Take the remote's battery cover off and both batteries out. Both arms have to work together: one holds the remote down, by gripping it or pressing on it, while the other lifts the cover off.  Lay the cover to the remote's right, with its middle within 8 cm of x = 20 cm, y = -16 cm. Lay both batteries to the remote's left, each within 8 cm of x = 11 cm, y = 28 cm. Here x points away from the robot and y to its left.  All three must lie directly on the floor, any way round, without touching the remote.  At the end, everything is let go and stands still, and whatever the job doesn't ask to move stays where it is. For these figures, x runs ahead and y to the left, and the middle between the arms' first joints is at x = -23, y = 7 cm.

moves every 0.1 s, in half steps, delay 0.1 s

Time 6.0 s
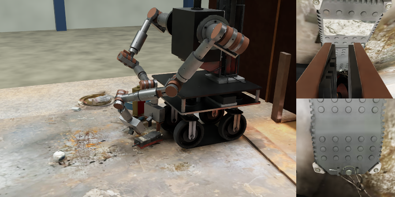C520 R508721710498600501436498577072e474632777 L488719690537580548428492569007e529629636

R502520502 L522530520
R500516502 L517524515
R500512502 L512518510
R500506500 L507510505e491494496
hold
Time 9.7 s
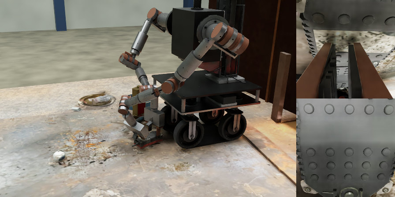C520 R508727710499600501436499577072e477634777 L492727693538580547428493569007e524626635

R502510500
R500510502
R500506500
Le494492503
R500500500500500498495 Le494492503
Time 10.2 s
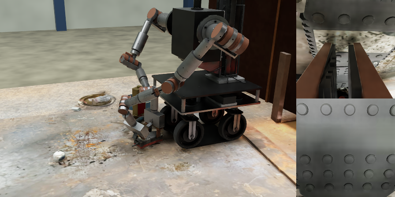C520 R508729710499600501436499577072e478634777 L492727693538580547428493569007e524626635

R500500500500500498495 Le493492503
R500500500500502500491 Le492492501
R500500500500500500491 Le492492501
R500500500500500500491 Le493492503
R500500500500500500495 Le493492503
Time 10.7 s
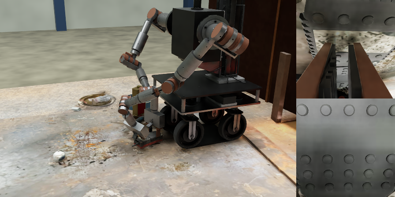C520 R508729710500600501436499577066e478634777 L492727693538580547428493569007e524626635

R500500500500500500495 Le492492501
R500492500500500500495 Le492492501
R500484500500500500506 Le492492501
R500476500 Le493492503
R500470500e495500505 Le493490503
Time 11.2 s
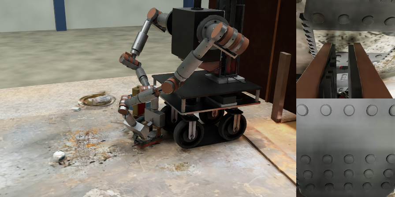C520 R509726710500600501436500577066e477634778 L492727693538580547428493569007e524626635

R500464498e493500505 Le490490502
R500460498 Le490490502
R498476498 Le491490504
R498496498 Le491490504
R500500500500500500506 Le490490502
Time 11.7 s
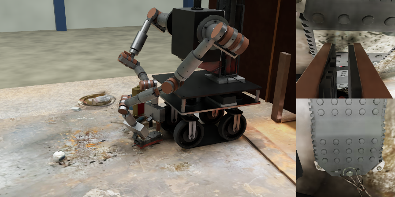C520 R508719709500600500436500577063e475633778 L492727693538580547428493569007e524626636

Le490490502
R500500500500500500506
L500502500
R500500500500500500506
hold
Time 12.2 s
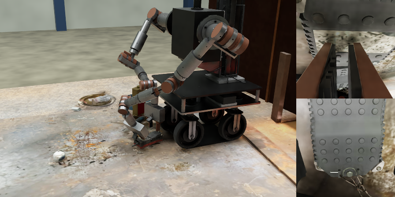C520 R508719709500600500436500577058e475633778 L492727693538580547428493569007e524625636

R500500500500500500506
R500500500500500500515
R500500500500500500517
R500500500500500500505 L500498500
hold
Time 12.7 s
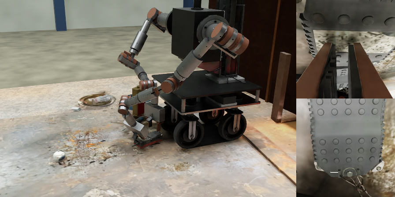C520 R508719709500600500436500577072e475633778 L492727693538580547428493569007e524625636

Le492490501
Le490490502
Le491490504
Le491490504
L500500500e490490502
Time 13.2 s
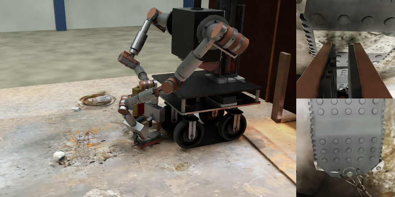C520 R508719709500600500436500577072e475633778 L492727693538580547428493569007e524626635

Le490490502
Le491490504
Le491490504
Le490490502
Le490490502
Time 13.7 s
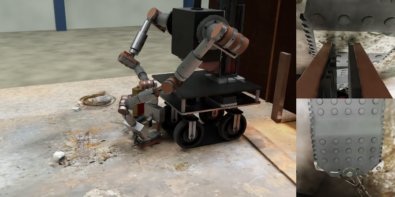C520 R508719709500600500436500577072e475633778 L492727693538579547428493569007e524626635

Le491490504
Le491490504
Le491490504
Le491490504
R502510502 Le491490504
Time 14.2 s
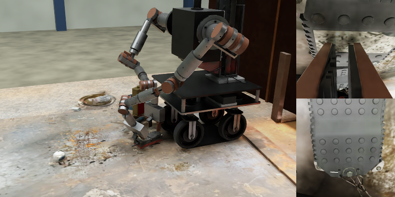C520 R508719709500600500436500577072e475633778 L492727693538580547428493569007e524626635

R505520503498498498500 Le490488502
R503522506 L500502500e490488502
R503518506 Le491488504
R502514502
R500512500
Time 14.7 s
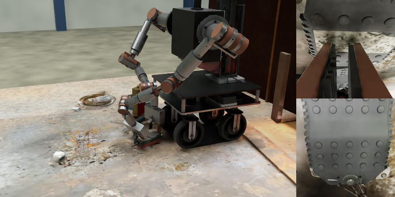C520 R508724710501600499436501577072e476634779 L492727693538580547428493569007e524625636

R500508500 L500498500
hold
Le492492501
Le491490504
Le491490504
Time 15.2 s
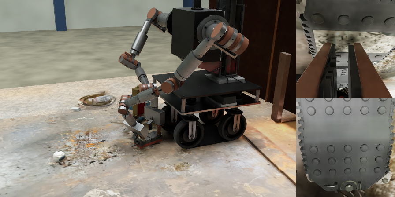C520 R508725710501600500436501577072e476634780 L492727693538580547428493569007e524626635

Le490490502
Le490490502
Le491490504
Le491490504
Le491490504
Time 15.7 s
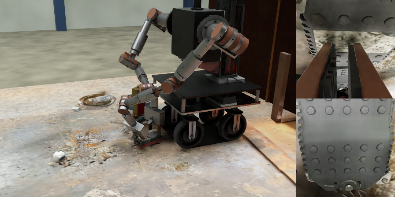C520 R508725710501600500436501577072e476634780 L492727693538580547428493569007e524625635

L500502500e491490504
R500502500500498498500 Le491490504
R502504498500496498500
R500504500
R500506500 L500500500
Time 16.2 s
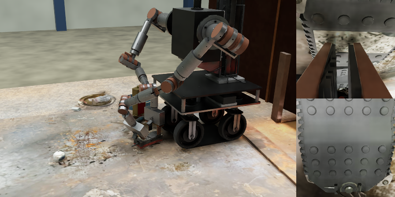C520 R508725710501600499435501576072e477635779 L492727693538580547428493569007e524625636

R500508500
R502510500 L500500500
R502510500
R500510500
R500510500
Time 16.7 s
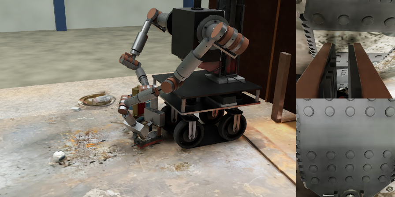C520 R509728710501600499435501576072e477635779 L492727693538580547428493569007e524625636

R500510500
R502506500 L500498500
hold
R500500500500500500495 Le494494501
R500500500500500500495 L500500500e492492501
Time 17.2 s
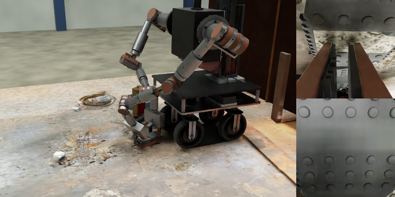C520 R509729710501600499435501576070e478635779 L492727693538580547428493569007e524626635

R500500500500500500491 Le494494501
R500500500498500500491
R500500500500500500491
R500500500500500500495
R500500500500500500495 L500502500
